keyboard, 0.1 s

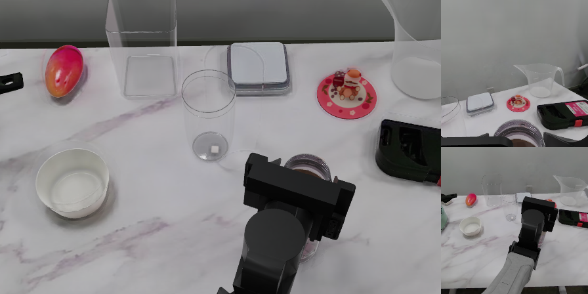R 110 622 399, 36 3 93, 93 1 -36, 72. Camera 813, 0 81 58, 100 0 0

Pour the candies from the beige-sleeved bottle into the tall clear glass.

-
